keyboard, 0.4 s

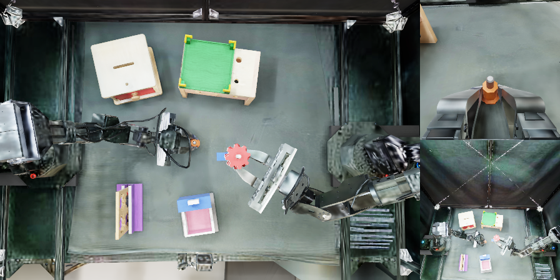R 61 606 1, -86 2 50, -50 0 -87, 17. L -31 865 39, 86 51 -10, -11 0 -99, 20. Camera 884, 2 100 6, 100 -2 0

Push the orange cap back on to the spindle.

R> x17 L> d4 r49 w6 q1 l1 x20
